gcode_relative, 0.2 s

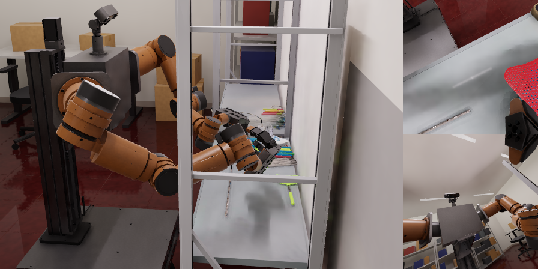R 520 -75 220, -58 56 59, 21 -60 77, 115, tips -96 -58 161, -151 -179 143, -128 -201 140, -37 -90 44, -19 -109 35. L 464 383 34, -4 -4 -100, -28 96 -3, 86, tips -92 64 157, -134 161 149, -103 174 151, -37 90 43, -18 109 35. Camera 508 -1777 851, -9 93 -34, 100 10 0

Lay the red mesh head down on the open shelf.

T1 G91 G1 X0.0 Y0.0 Z0.0 A0.0 B0.0 C0.0 S114.6
T2 G91 G1 X0.1 Y0.0 Z10.1 A0.0 B0.0 C0.0 S84.6
